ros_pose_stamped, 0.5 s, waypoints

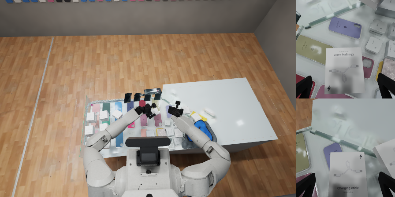R 619 -287 65, 66 -19 -73, -29 -96 -1, 89. L 604 -66 61, 28 -61 -74, -91 -41 -1, 89. Camera 8 3 1411, 48 -2 -88, -3 -100 0
right_pose: {position: {x: 0.6188, y: -0.2870, z: 0.0651}, orientation: {x: 0.919, y: -0.138, z: 0.365, w: 0.050}}
right_gripper: {position: 0.0887}
left_pose: {position: {x: 0.6037, y: -0.0655, z: 0.0607}, orientation: {x: 0.781, y: -0.510, z: 0.304, w: 0.192}}
left_gripper: {position: 0.0890}

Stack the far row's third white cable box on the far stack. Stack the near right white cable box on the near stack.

right_pose: {position: {x: 0.6306, y: -0.2928, z: 0.0199}, orientation: {x: 0.924, y: -0.134, z: 0.356, w: 0.046}}
right_gripper: {position: 0.0900}
left_pose: {position: {x: 0.6147, y: -0.0839, z: 0.0215}, orientation: {x: 0.780, y: -0.509, z: 0.305, w: 0.199}}
left_gripper: {position: 0.0900}
